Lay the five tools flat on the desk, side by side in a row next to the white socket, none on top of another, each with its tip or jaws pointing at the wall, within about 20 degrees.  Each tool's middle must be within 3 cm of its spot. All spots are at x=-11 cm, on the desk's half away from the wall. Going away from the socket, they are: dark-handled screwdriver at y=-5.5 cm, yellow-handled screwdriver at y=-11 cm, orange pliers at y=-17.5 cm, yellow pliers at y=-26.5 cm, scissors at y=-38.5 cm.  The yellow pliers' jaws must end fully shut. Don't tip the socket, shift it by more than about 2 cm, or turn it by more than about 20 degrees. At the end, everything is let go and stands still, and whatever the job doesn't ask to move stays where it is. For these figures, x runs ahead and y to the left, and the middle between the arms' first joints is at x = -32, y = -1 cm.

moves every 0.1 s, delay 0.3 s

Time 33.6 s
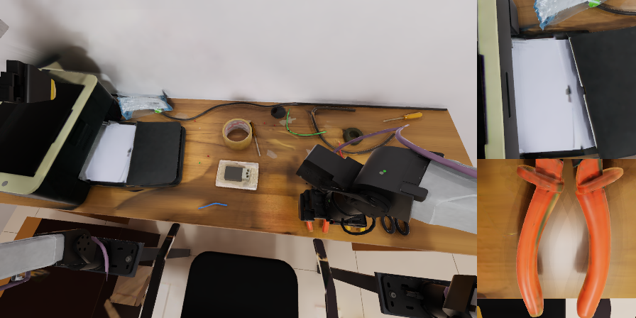C564 R540624271500600499599500488071 L395563320505587549599502486094

hold
R491499512501498500460
R482499525502496500460
R476499533503495500470
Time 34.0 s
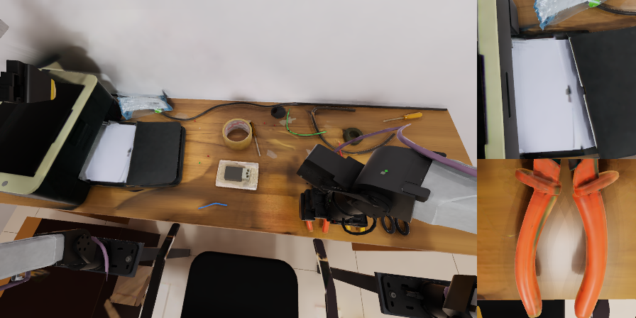C564 R541624271500600500599500488071 L395563320505587549599502486094

R476505536503494499491
R480508535503493497495
R480508534503492497500
R479508536503492497500
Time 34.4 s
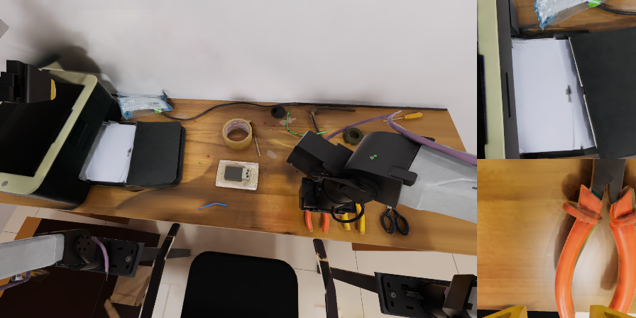C564 R534621278498600504599502490027 L395563320505587549599502486094

R479509536503492497500
R481510535502492497500
R481511535502492497500
R481511535502492497500
